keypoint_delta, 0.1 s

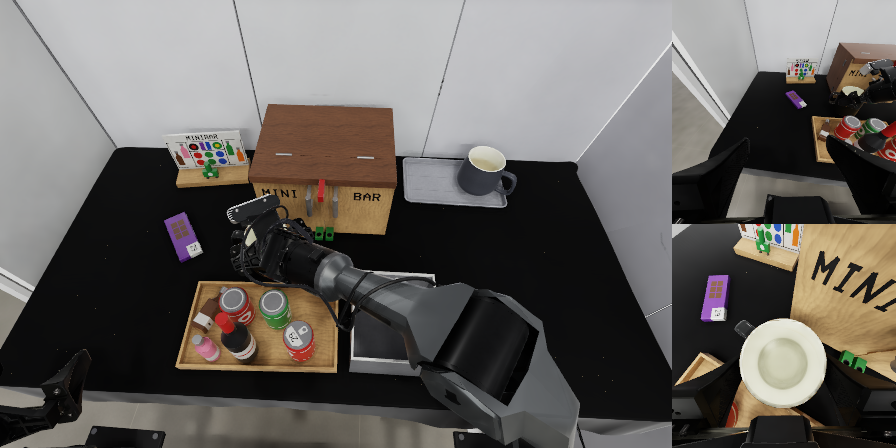R -128 562 345, -29 77 56, 88 0 47, 89. L -365 440 95, -6 53 85, 100 -2 8, 99. Camera 638, 0 82 57, 100 0 0

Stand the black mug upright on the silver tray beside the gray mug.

R499483496504495506483495501 L500500500
